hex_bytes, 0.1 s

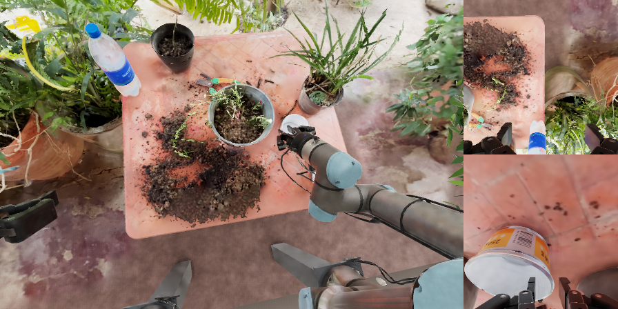R 248 710 276, -18 77 62, -91 12 -41, 31. L -290 360 15, -8 89 44, -99 -2 -14, 87. Camera 773, 8 96 25, 100 -8 0

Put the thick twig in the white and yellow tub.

7397AA7CA81C87E88FA4E80080080080080080001C
